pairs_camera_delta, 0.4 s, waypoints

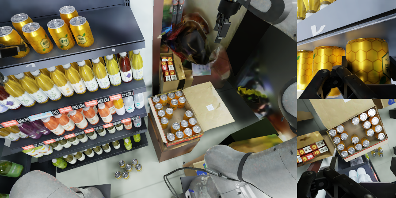R 308 -283 722, 0 55 83, -19 82 -54, 89. L -481 -195 577, 34 -40 85, -92 -32 21, 66. Camera 410, 0 -55 -84

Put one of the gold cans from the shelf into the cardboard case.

R: position x=-19 y=+15 z=-3 rotation rx=-0.9 ry=-5.6 rz=-1.6 | L: position x=+6 y=+18 z=-42 rotation rx=-0.4 ry=+0.0 rz=+0.2 grip=-40
